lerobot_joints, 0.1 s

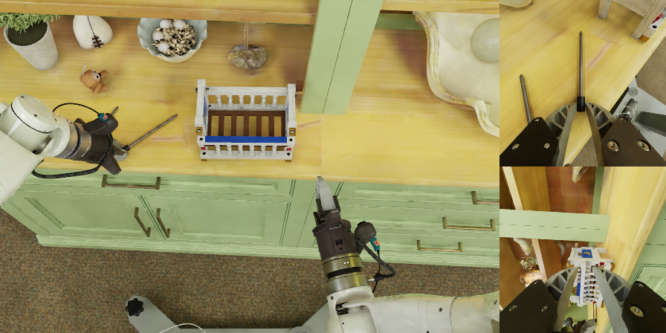R joints -26 -37 -46 -110 -160 -43 77, 463 -165 90, 98 18 -1, 0 -4 -100, 22. L joints 4 -45 28 -59 -66 22 -39, 574 255 13, 31 -36 -88, -77 -63 -1, 12. Camera 85 -26 1048, 40 0 -92, 0 -100 0
{"right_j1.pos": -25.7, "right_j2.pos": -36.9, "right_j3.pos": -45.6, "right_j4.pos": -109.6, "right_j5.pos": -160.3, "right_j6.pos": -42.9, "right_j7.pos": 77.2, "right_grip.pos": 29, "left_j1.pos": 4.2, "left_j2.pos": -45.0, "left_j3.pos": 28.5, "left_j4.pos": -59.0, "left_j5.pos": -66.3, "left_j6.pos": 22.3, "left_j7.pos": -39.3, "left_grip.pos": 15}

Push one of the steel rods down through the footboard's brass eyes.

{"right_j1.pos": -25.7, "right_j2.pos": -36.9, "right_j3.pos": -45.6, "right_j4.pos": -109.6, "right_j5.pos": -160.3, "right_j6.pos": -42.9, "right_j7.pos": 77.2, "right_grip.pos": 29, "left_j1.pos": 3.2, "left_j2.pos": -44.6, "left_j3.pos": 28.5, "left_j4.pos": -59.8, "left_j5.pos": -66.2, "left_j6.pos": 23.1, "left_j7.pos": -39.7, "left_grip.pos": 0}
